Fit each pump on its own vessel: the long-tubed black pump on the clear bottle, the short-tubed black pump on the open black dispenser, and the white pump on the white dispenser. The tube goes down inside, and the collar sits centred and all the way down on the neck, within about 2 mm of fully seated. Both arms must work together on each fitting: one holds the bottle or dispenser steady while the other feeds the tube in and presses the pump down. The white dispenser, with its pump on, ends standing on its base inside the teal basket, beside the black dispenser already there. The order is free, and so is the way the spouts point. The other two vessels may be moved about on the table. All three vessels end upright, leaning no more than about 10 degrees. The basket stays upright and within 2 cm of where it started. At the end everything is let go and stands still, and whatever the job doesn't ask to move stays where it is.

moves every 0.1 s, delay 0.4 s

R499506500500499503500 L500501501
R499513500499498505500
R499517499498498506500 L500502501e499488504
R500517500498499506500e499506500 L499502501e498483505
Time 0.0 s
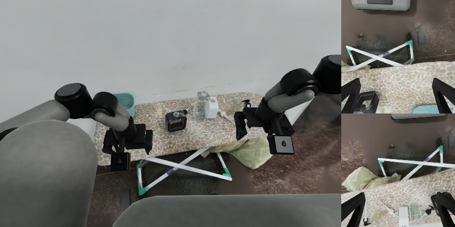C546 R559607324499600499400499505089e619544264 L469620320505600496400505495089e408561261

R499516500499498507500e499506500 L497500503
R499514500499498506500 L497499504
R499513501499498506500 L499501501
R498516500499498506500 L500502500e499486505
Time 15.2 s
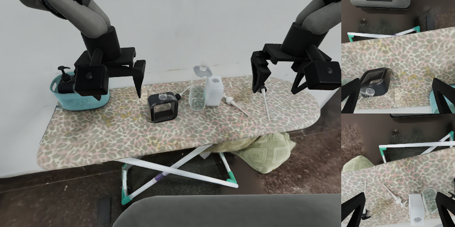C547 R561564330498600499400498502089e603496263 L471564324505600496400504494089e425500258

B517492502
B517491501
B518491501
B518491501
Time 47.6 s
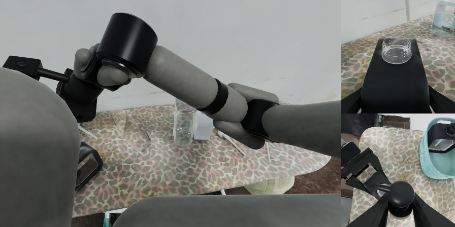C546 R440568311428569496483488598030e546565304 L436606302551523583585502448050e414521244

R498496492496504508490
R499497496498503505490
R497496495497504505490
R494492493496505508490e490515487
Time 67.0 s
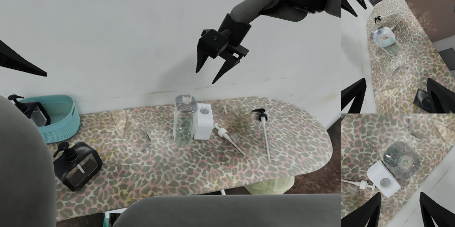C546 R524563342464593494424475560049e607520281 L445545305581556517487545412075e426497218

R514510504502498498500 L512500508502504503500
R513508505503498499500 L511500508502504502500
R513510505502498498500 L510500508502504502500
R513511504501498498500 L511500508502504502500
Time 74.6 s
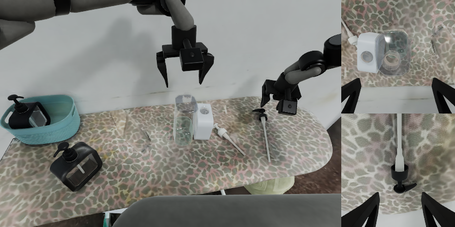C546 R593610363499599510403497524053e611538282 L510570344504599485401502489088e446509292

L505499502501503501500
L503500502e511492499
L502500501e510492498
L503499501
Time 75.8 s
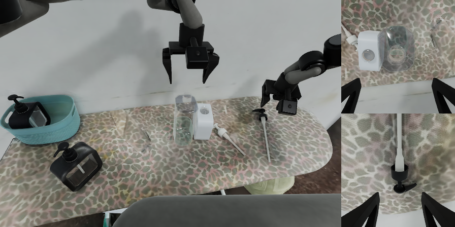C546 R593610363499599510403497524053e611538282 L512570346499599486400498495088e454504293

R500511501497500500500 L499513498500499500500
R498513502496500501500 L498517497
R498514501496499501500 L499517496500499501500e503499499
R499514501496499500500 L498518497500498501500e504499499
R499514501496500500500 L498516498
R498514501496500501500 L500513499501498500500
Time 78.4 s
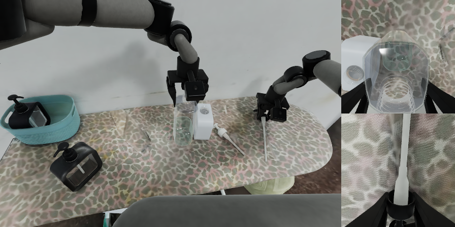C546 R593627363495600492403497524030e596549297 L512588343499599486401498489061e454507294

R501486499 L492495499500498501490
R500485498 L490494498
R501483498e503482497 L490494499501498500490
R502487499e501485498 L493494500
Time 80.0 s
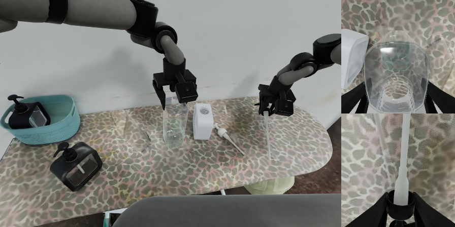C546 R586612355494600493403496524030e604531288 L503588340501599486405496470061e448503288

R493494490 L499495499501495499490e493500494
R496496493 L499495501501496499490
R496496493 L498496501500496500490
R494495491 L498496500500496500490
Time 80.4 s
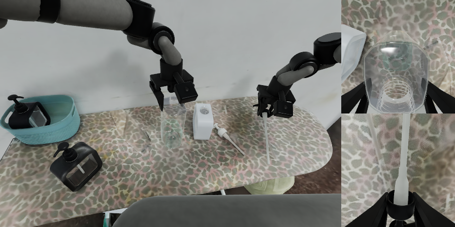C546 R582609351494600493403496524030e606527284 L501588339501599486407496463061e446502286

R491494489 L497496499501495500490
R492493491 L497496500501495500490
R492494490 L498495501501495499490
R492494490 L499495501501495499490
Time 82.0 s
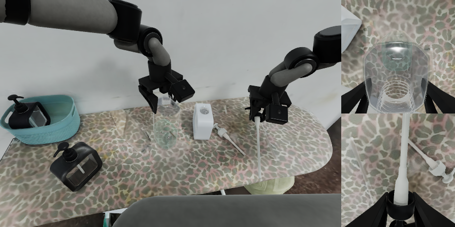C546 R567600338494600493403496524030e609516274 L495588338505599488420496440061e442500281

R490493492 L499496502501495499490
R490493492 L499496502501495499490
R490493492 L498495503501495499490
R490493492 L499495503502495499490
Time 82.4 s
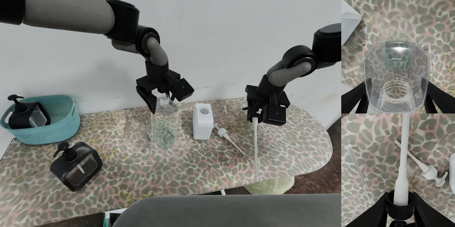C546 R564597335495600493403496524030e609514272 L494587339505599488424496435061e441499280

R491493492 L499495502502494499490
R492495493 L499496502501495500490
R492495494 L499495503501495500490
R491494494500502499490 L499495504501495499490
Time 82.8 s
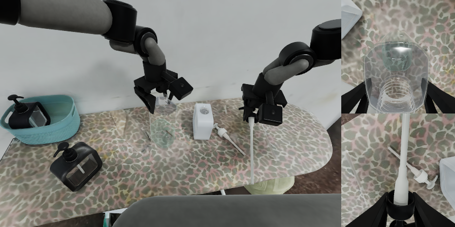C546 R559594332495600493403496524030e609512271 L493588339506599489429497430061e441499279

R489492494501503499490 L498495504501495499490
R489492494 L498496504501494499490
R490492494500502499490e502500496 L498496504501494500490
R490493494500503499490e502500496 L498495504501494500490
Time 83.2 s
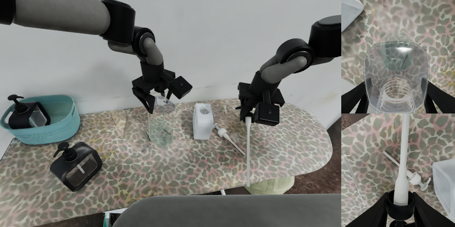C546 R555591330495600494403496524030e609511270 L491587339507599490434497425061e440498278

R490494494 L499495503501495499490e496501497
R491494495502504499490 L498495504501494499490e495502497
R490492496504506499490 L497496505501493499490
R489491496504506499490 L497496505501492500490
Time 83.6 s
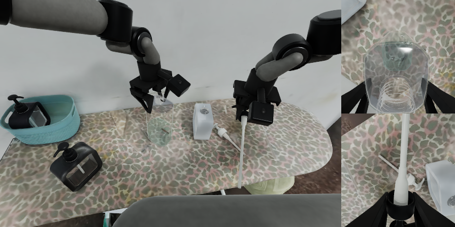C546 R550588328495600495404497527030e609509269 L490587340507599490440497420061e440498277

R490491497504506499490 L498496504501493499490
R489491496504505499490 L499496504502493499490
R492494496502504500490 L499496504501494499490
R492494498503503499490 L498495504501495500490
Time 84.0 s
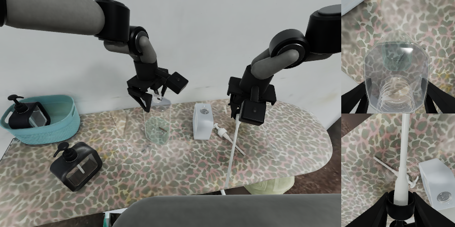C546 R546585327496600499406496533030e609508267 L488587341508599492448497415061e439499277

R491493499504504499490 L498495504501494500490
R488491498504503499490 L498495505501494500490
R489491498504503499490 L497495505502494499490
R488492498505503498490 L497495505502494499490
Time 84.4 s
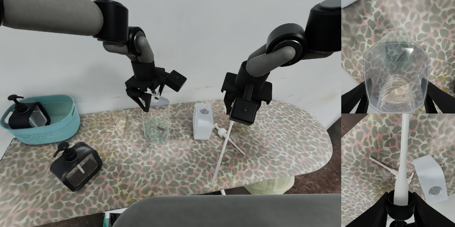C546 R542581326497600505408495539030e608505265 L486588342509599493456497410061e438499276

R487492497505502498490 L496495505502493500490
R490495498503501499490 L499496503501495499490
R492494499503501498490 L500496503501497499490
R491493500504501498490 L500496502501497499490
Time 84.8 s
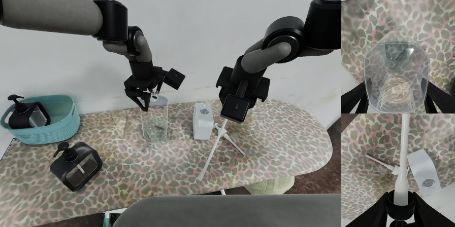C546 R539577326498599511410493544030e607503265 L485587343509599494463497407061e438498276

R488491500505499498490 L500497503501496500490
R488491501505500498490e489488500 L500497502501496500490
R489491501505500498490e488487500 L500497502501497499490
R487489501506500498490 L500498502501497499490
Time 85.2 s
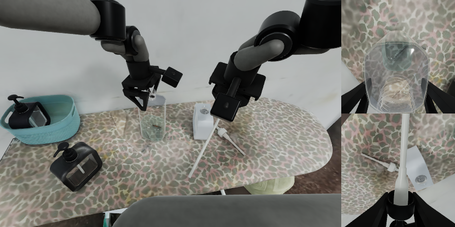C546 R535574326500599517412492546030e606501265 L483587344509599495469498405061e438498275

R490489504506501498490 L499498502501497500490
R489491503505499498490 L500499502
R488491502505497498490 L500500502
R488490503506497498490e489490499 L501500501
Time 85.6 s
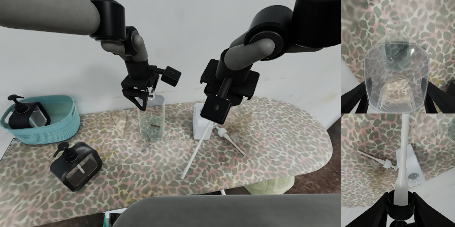C546 R530571326503597524411492545030e602498265 L483587344510599495473498404061e438498275

R489490503506498498490e488488497 L501501501
R489489503506498498490 L502502501
R491489506506499499490 L502502501
R493493504504499499490 L501502501
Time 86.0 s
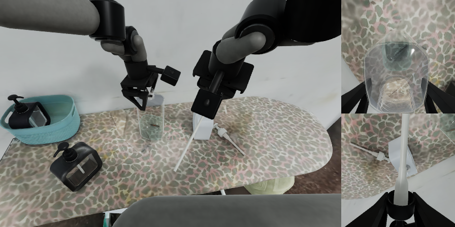C546 R526566328504595531411490544030e600496266 L482587344510599496475498403061e438498275

R492493504505498499490 L501502501501500499526
R491491505506496499490 L501502501500500499526
R489489506507496499490e489491496 L501502500500500500519
R489490505506496498490e488490496
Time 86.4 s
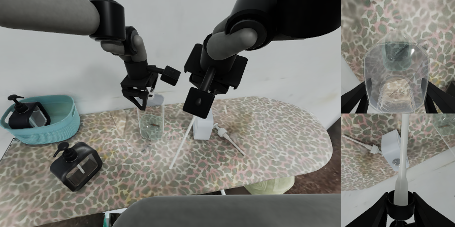C546 R522562328505592538409489540030e596492265 L482587344510599496475499403061e438498275

R490489505506496498490
R493492505504497499490
R493493505505496499490 L501500500499500498500
R491491506506495499490 L501500500499500496500
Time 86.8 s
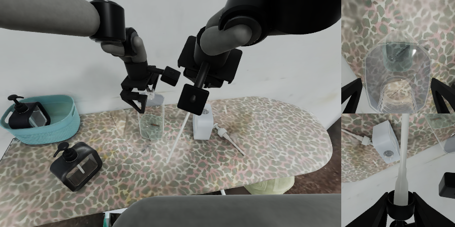C546 R519558330504589546407486535030e594490265 L482588345510599497476499403085e438498275

R489489506507494499490 L501500500498500494500
R489489506507493499490e491493495 L498501501498499494500
R491491505505494499490e491493494 L497501501499498495500
R492492505505495498490 L499501499498499494500
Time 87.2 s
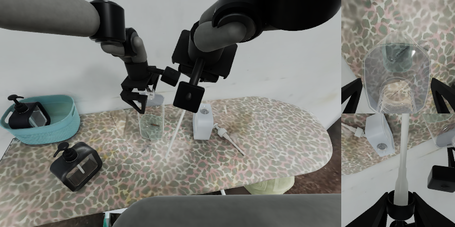C546 R516555332504585552406486530030e592488265 L483588344511599496475499403085e437499275

R492492506506494499490 L500500500497499491500
R491491506507493499490 L499500501497499490500
R492491506507493499490 L497501500497499490500
R495495503504495499490 L498501500498499494500
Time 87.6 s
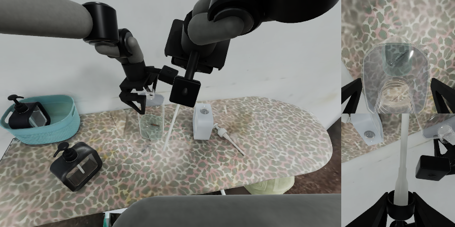C546 R512550335499580560404484521030e590486263 L483588344518598494475499403085e436500275

R494495503504495499490 L498501500497499493500
R492492505506493499490 L500500500497500490500e489513499
R491490507507492499490 L497501500496499489500
R493492506506493500490e496497494 L495504498496499491500
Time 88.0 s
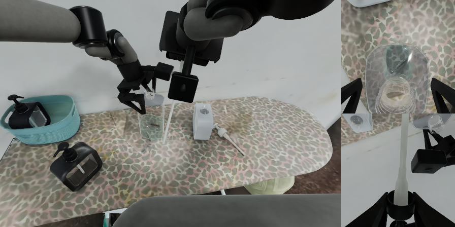C546 R508546337494574567402483511030e589485263 L484588344530595492475500403085e433503274

R493492506506493500490e496497494 L497503498496499491500
R492492505507491499490 L499501499496499489500
R491491506508490500490 L498500500496499488500
R495494505505494500490 L496502499497499492500
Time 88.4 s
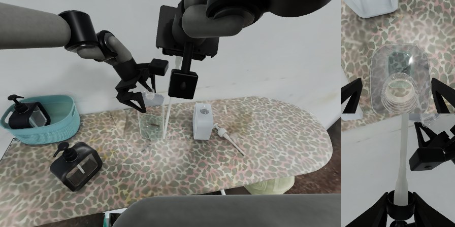C546 R505542339488569572402482500030e589484262 L484588345542590489475500403085e429506274

R497495505505494500490 L497502500497499491500
R495492506507491500490 L499500500496500488500
R495492506507491501490 L497502500496500487500
R495492507507491501490 L496504498495499487500
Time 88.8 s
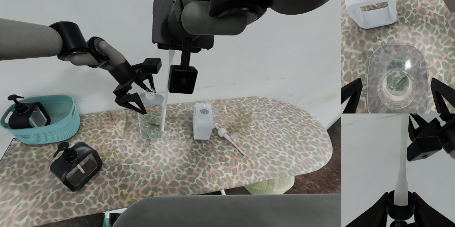C546 R501539340478561576403483486030e588484261 L485588344554583486476499403085e427510274

R494492507508489501490 L498502499495499485500
R496494506506491501490 L497501500496500487500
R496495506506491502490 L497503499496500487500
R495494506508489502490 L498501499496500486500
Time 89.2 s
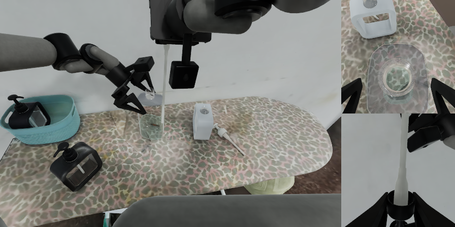C546 R497534342468553579405484472030e589484260 L485588344567572482475499403085e425514275

R497497506506492502490 L497502499496499488500
R498495506506493502490 L497503499496499489500
R496493505506491503490 L498501500496500488500
R497495505506491503490 L497502500496500488500
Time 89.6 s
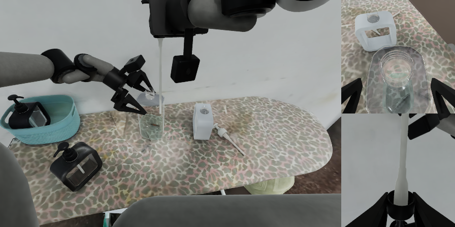C546 R493530343454543578412486455030e590485261 L486588344580556479475500403085e424520276

R500498505504496502490 L499503499497500493500
R500499504503496502490 L500503499499501497500
R498497504504494502490 Le498506499
R499497505504493502490
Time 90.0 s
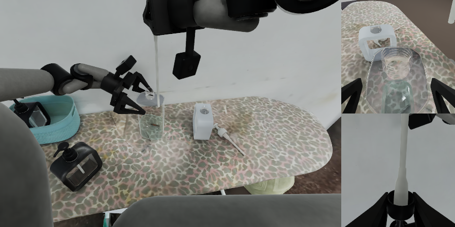C546 R491527343442534574419488442030e591486262 L485587344588541478476499403085e422526278

R499498504504494502490 L499502497
R499500503503496502490 L498504496
R499501503502497502490 L499501498500500500464
R499500503503496502490 L500500500500500500464
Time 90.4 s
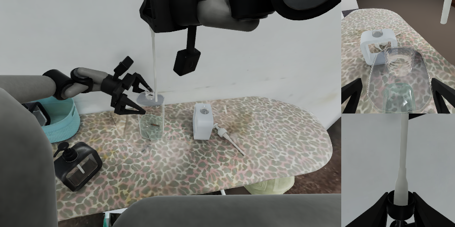C546 R489525344434528570425490434030e591487263 L485587345590537478476500403085e422529278

R499499503503495502490 L500501500500500500478
R498500502503495501490 L500501500500500500489
R498499503503495502490 L500501500500500500489
R498500502502496502490 L500501500500500500489
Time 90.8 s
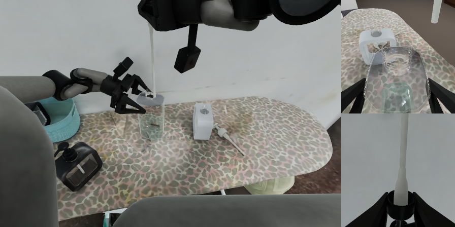C546 R488523344429523567430492429030e592488264 L485588344590536477476499403067e422529278

R498501503502496502490
R497499501503494502490
R497500502504494502490
R497500502504495502490
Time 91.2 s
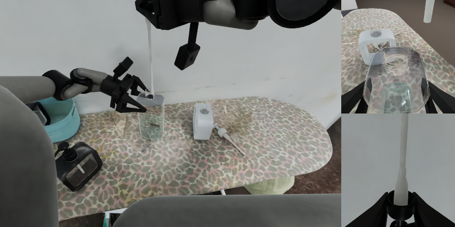C546 R487522344424518562436494423030e592489266 L485588344590537477476499403061e422529278

R496499501503494502490
R498501501502496501490
R500502503
R500502502
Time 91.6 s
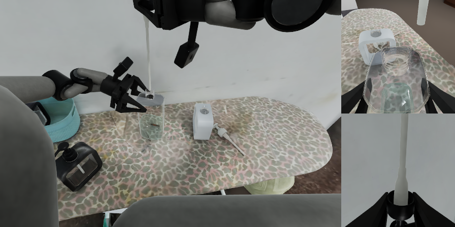C546 R486521344419513557443497418030e592491268 L485588344590536477476499403061e422529278

R501502502
R501502503
R501501503
R501502502
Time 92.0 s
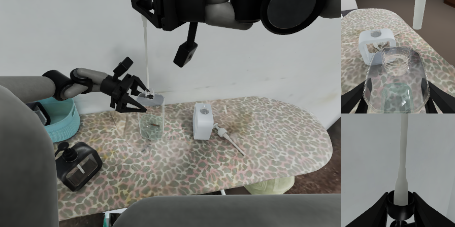C546 R485520344416511553447498415030e592491270 L485588344590536477476499403061e422529278

hold
hold
R500501502
R500501504
R500502505
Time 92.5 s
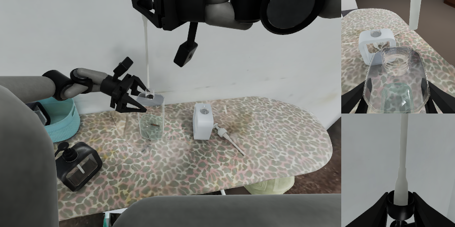C546 R485521345416511553446498416030e592491270 L485588344590536477476499403061e422529278

R500501504
R499501504
R499500505
R500501505
R500501503
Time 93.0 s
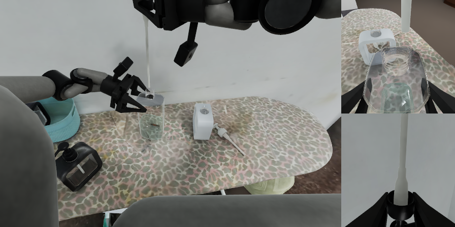C546 R485521346416511553446498416030e592492271 L485588344590536477476499403061e422529278

R500504501e504506504
R499505499e504507504
R500508500
R501507499
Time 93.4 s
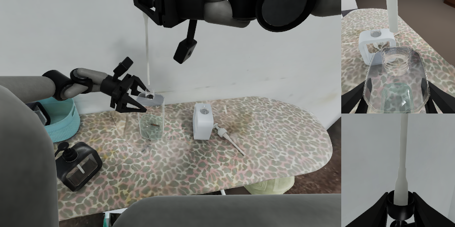C546 R485520348416510553446498416030e591492272 L485588344590536477476499403061e422529278

R501504499
R500503499
R500503499
R501503499
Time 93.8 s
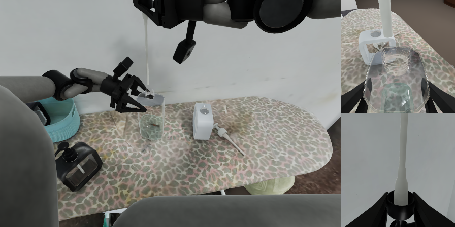C546 R485521349416509553447498415030e592494273 L485588344590536477476499403061e422529278

R500503499
R501503499
R501502499
hold
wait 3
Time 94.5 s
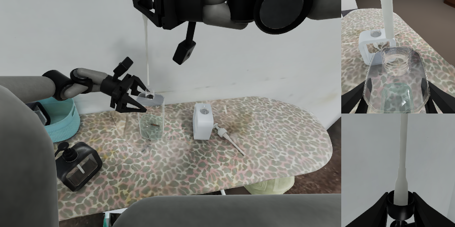C546 R485521348416510553447498415030e592494273 L485588344590536477476499403061e422529278

R499507499
R499513497
R499514497
R499512498
R499512499
R498516498
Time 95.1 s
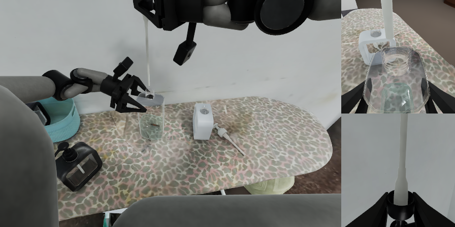C546 R485523348416510553446499416030e592494273 L485588344590536477476499403061e422529278

R497517498
R497515498500499502490
R498516498
R498513499
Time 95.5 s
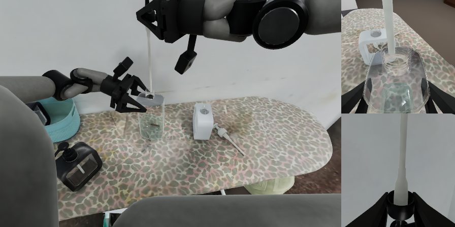C546 R486528348416511554446499416030e593495275 L485588344590536477476499403061e422529278

R498512499
R498513499
R499517500e502513509
R498516500e502514510
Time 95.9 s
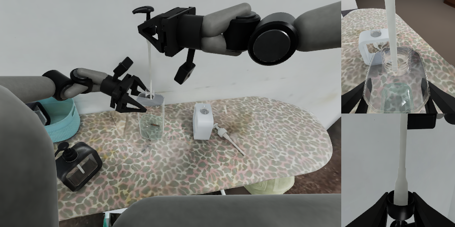C546 R486534347416510553446498416030e593498277 L485588344590536477476499403061e422529278

R499516500500500502490
R498514499
R498513499
R498514500
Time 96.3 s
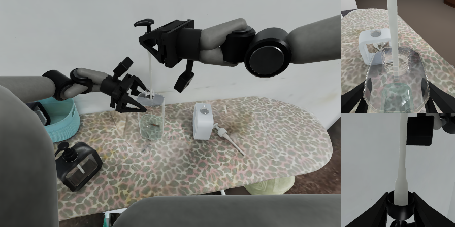C546 R486540347416511553446498416030e593501279 L485588344590536477476499403061e422529278

R498513500
R499516501
R500517502
R499516502501500501490
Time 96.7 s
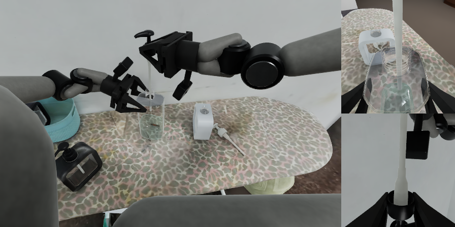C546 R485545346416509553447497415030e593504282 L485588344590536477476499403061e422529278

R499515502
R499513501
R500508502
R499508502
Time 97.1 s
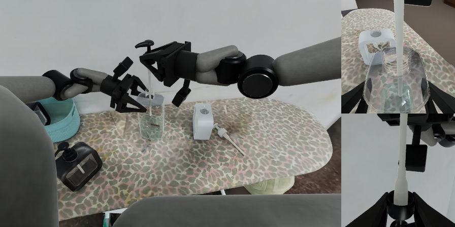C546 R484550346415509553447497415030e593507284 L485588344590536477476499403061e422529278

R499508502
R500510501
R500509501
R500508502
